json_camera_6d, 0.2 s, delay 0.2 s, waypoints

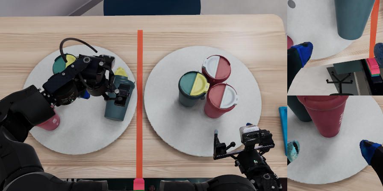R 257 96 863, -17 -63 76, 98 -19 7, 90. L -115 12 862, 4 37 93, 97 20 -12, 90. Camera 964, -1 -34 -94
{"right": {"position": [0.257, 0.096, 0.863], "rotation": [-0.101, -0.755, -0.647, 0.980, -0.188, 0.066], "gripper": 0.090}, "left": {"position": [-0.115, 0.012, 0.862], "rotation": [0.227, -0.907, 0.355, 0.973, 0.196, -0.122], "gripper": 0.090}}

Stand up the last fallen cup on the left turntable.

{"right": {"position": [0.256, 0.096, 0.864], "rotation": [-0.104, -0.754, -0.648, 0.980, -0.189, 0.063], "gripper": 0.091}, "left": {"position": [-0.093, 0.009, 0.882], "rotation": [0.220, -0.908, 0.356, 0.975, 0.192, -0.112], "gripper": 0.090}}
